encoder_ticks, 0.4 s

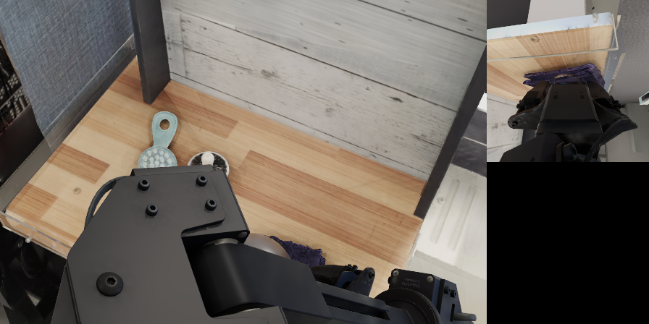R joints -42 21 31 40 71 33, 240 -80 30, 14 70 -70, -98 18 -2, 47. Camera 15 -142 572, 51 28 -82, 48 -88 0
1569,2290,2403,2505,2857,2421,47

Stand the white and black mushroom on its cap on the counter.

1692,2177,2395,2430,2841,2566,42
